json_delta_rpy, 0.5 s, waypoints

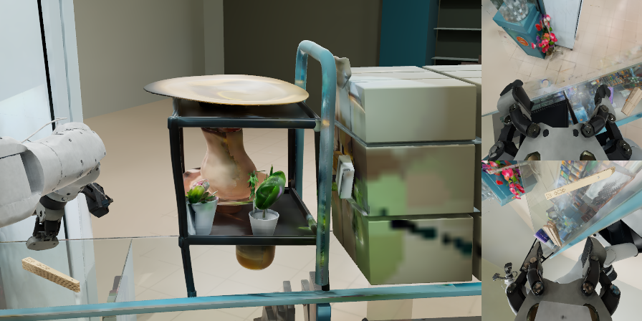R 280 -423 154, 44 46 -77, -74 -29 -60, 80. L 555 329 422, 78 -24 -57, -30 -95 -1, 120. Camera -890 -759 622, 96 -7 -27, -8 -100 -1

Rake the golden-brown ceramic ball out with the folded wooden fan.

{"right": {"position": {"x": 19.7, "y": -9.9, "z": -50.8}, "rotation": {"roll": 13.3, "pitch": 22.2, "yaw": -33.7}, "grip": 0.66}}
